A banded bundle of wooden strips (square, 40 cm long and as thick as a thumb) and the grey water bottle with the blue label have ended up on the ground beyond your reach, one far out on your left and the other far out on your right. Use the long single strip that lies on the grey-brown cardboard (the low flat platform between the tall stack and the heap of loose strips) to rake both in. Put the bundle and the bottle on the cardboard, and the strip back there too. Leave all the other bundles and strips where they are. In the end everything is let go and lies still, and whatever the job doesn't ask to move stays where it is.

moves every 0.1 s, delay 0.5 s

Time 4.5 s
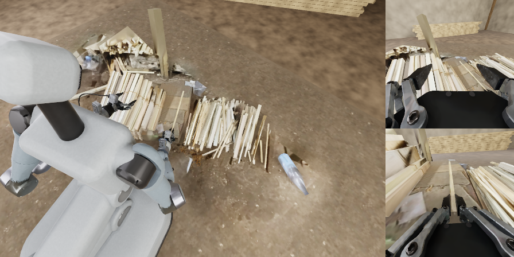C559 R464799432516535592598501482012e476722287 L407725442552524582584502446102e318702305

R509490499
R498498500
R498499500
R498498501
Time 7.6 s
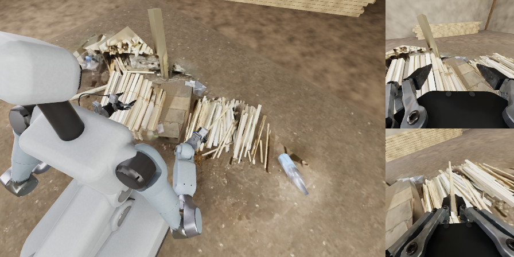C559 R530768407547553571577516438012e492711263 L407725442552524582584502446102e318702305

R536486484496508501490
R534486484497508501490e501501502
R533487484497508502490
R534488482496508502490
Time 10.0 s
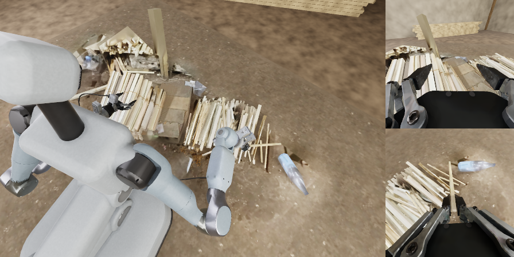C559 R586754371556580524535504406012e518694266 L407725442552524582584502446102e318702305

R502499498e505493499
R502499499
hold
hold
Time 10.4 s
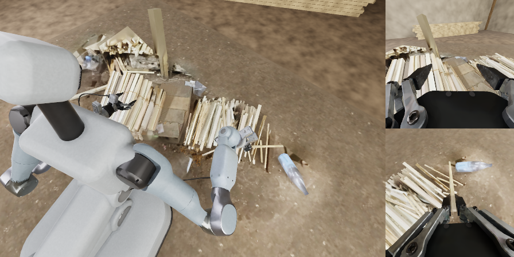C559 R588753369556580521533502406012e521690265 L407725442552524582584502446102e318702305

hold
R508511499499499503490
R514521498499498505490
R521523489498499506490
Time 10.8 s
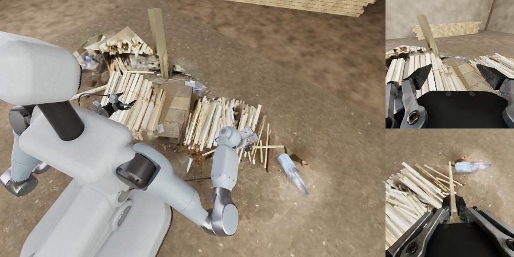C559 R588753369556580521533501406012e522688265 L407725442552524582584502446102e318702305

R521520484498499506490e514479498
R521508479498500504490e517471493
R520500474497501502490
R515497475498501502490
R514495476498501502490e511468488
R515493476498500502490e514462489
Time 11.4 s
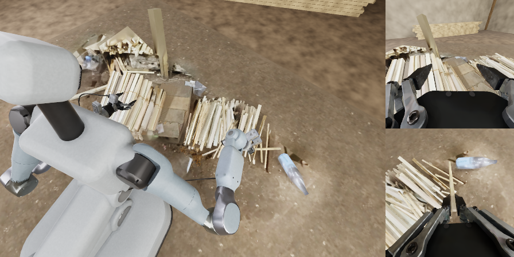C559 R595762365548585521536504407012e525684265 L407725442552524582584502446102e318702305

R517492475498500502490
R515495474498500503490
R516494475
R516494476498501502490e510463497
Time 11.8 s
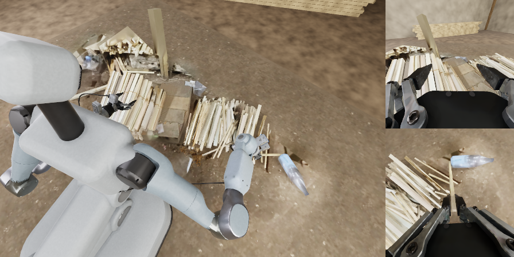C559 R600761358545587520535503406012e529675261 L407725442552524582584502446102e318702305

R515494476498501503490e512458501
R513491488
R506493502
R507485514503503497490
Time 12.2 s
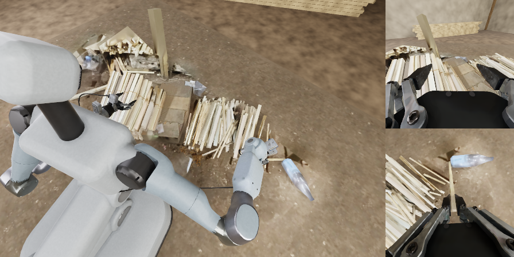C559 R606758349542589519535503407012e533662258 L407725442552524582584502446102e318702305

R513477518507506493490e503490503
R516479514510511495490e502495501
R515487508510514498490
R516492503511517501490
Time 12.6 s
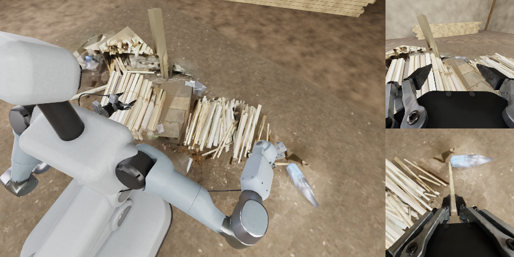C559 R610755345540590517534503406012e535652258 L407725442552524582584502446102e318702305

R516491504511517501490
R518490503511517501490
R516492503511516503490
R516491500511516503490
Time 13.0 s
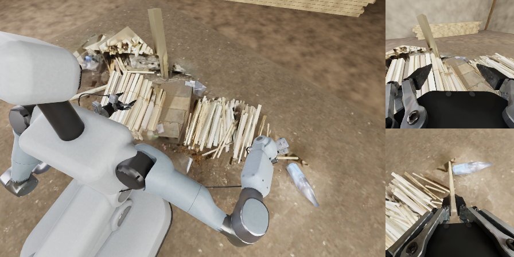C559 R615748350548585521521512403012e535654259 L407725442552524582584502446102e318702305

R516490499511517503490
R515492499511517503490
R515492500511516503490
R514492499511516504490
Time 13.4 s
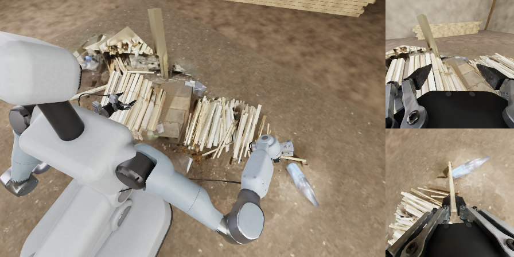C559 R622745351551583523495529404012e534662260 L407725442552524582584502446102e318702305

R514491498511517505490
R514491498511517505490
R514491498511516504490
R514491498511516504490
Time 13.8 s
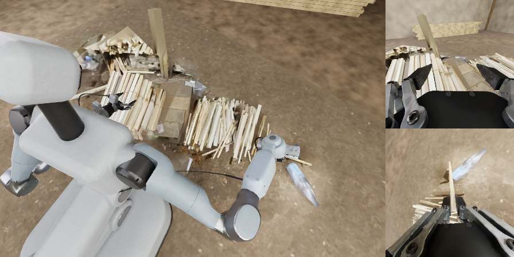C559 R628742350552582523472543414012e533668262 L407725442552524582584502446102e318702305

R513491497511516505490e496516511
R513491497512516505490e497516511
R513491497512516505490
R512491497512515506490
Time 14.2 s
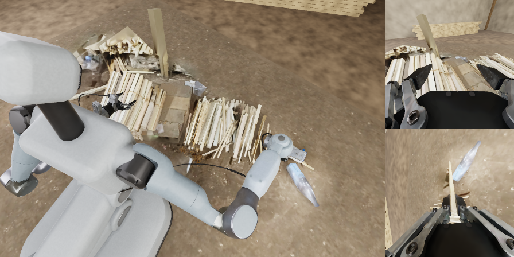C559 R632739349553582524453551428012e532673265 L407725442552524582584502446102e318702305

R511491497512515506490
R507494497507509503490
R502498499502503501490
hold
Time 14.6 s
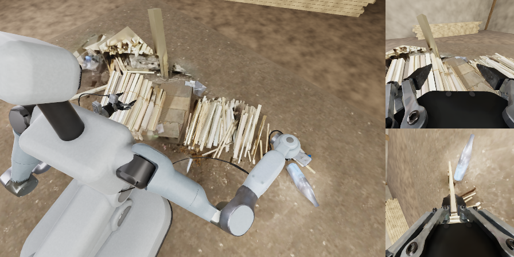C559 R637736348553581525436557449012e531678269 L407725442552524582584502446102e318702305

hold
hold
hold
hold
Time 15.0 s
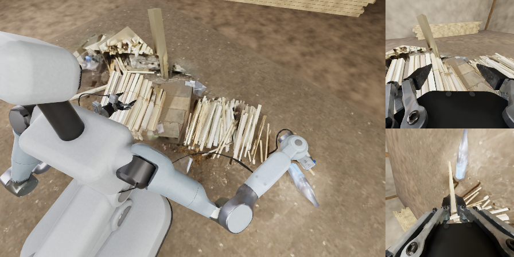C559 R640734347552581527427559464012e531680271 L407725442552524582584502446102e318702305

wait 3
R504513499501500500490
R507527499502500499490
R502536496
R496535494
R484519492499501501490
R473506490498501502490
R468495493497500502490
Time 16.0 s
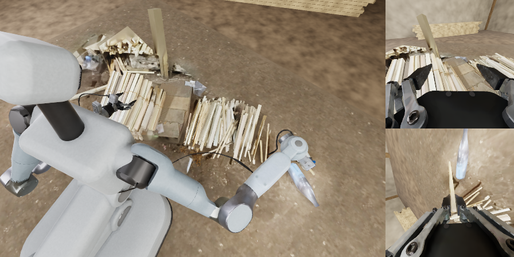C559 R641739347553580528428560466012e530682271 L407725442552524582584502446102e318702305

R465495493496500503490
R466498492497500503490e488505485
R471501493498500502490e487507487
R476503494498501502490
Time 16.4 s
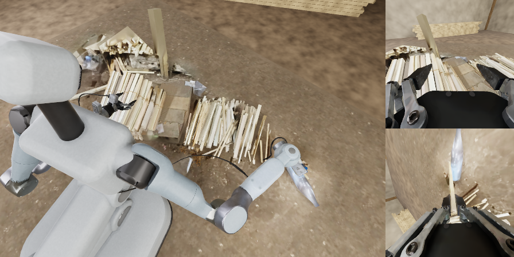C559 R634747344552581526426558466012e526686268 L407725442552524582584502446102e318702305

R483504496
R486505496
R486505495
R485505495
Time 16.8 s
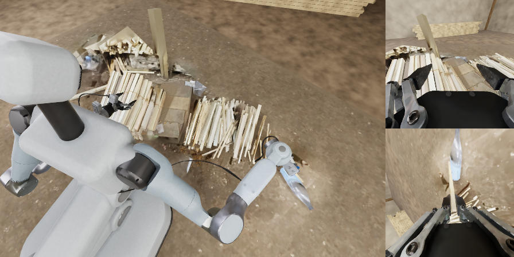C559 R625745342551583523425556465012e523686263 L407725442552524582584502446102e318702305

R487504496499501502490
R488504496
R489504496
R489504496498500501490
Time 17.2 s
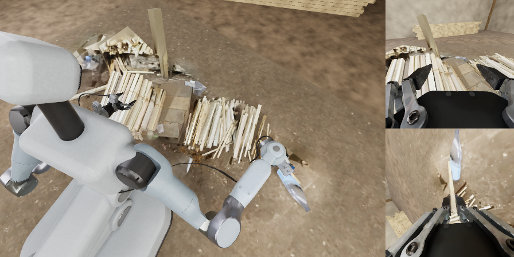C559 R620745341550584522424555464012e520687260 L407725442552524582584502446102e318702305

R489504496
R492504497
R496504498
R497504499
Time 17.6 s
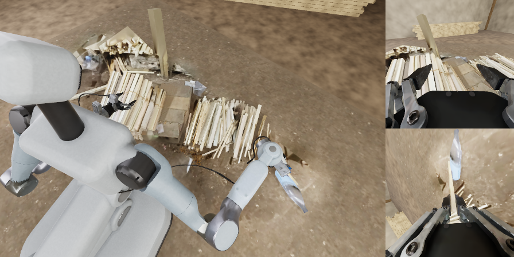C559 R616745340550584521424554465012e519687258 L407725442552524582584502446102e318702305

R497504499
R497504498
R497504498
R497503498
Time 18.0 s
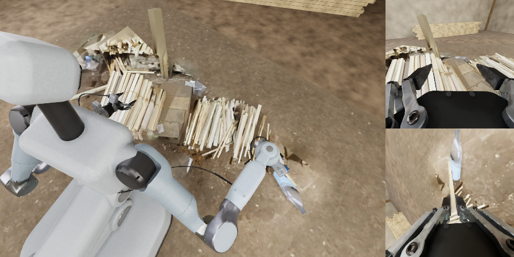C559 R614745339550584520424554464012e518687257 L407725442552524582584502446102e318702305

R498503499
R498503499
R498502499
R498502499
R499502499
R499502499
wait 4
R486500497501502501490
R472499493502505501490
R465497492502504500490
R465495492502502500490
R466494492
R467494492500501499490e475510487
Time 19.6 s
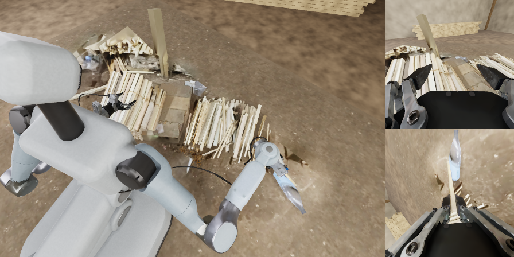C559 R612746338549585519423553465013e516688255 L407725442552524582584502446102e318702305

R468494491e475511489
R468493493
R469493491
R469492491500499499490
